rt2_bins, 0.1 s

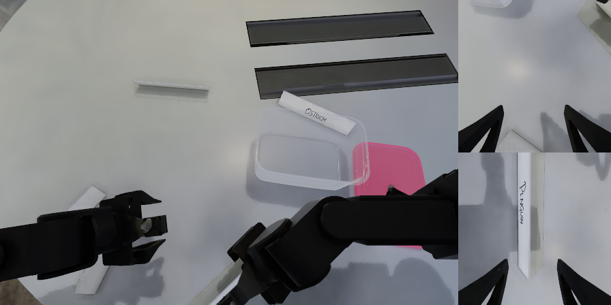R 245 -41 76, -16 28 -95, 76 65 7, 55. L 326 130 92, 24 -50 -83, -97 -15 -20, 69. Camera 271 2 562, 39 -2 -92, -1 -100 2

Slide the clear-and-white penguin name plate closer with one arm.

0 128 128 128 128 128 128 113 128 128 128 128 128 128 77
